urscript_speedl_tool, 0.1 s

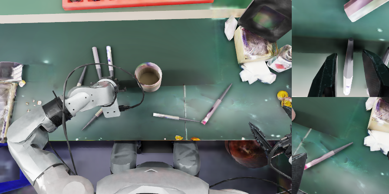R 267 510 10, -33 59 74, 91 0 41, 82. L -139 687 126, -3 94 34, -99 1 -12, 23. Camera 701, -4 99 11, 100 4 0

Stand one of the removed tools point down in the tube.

speedl(in_tool([0.000, 0.000, 0.000, 0.00, 0.00, 0.00]), a=5) # right
rq_move(0) # right
speedl(in_tool([-0.008, -0.006, -0.022, 0.00, 0.00, 0.00]), a=5) # left
rq_move(179) # left
